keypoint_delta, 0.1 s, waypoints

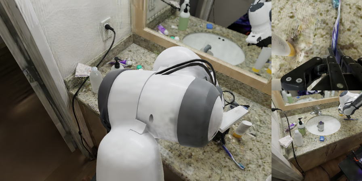R 367 795 377, 37 84 -39, -84 12 -52, 11. Camera 813, 0 76 65, 100 1 0

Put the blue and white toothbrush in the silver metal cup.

R495470505491501495509498506
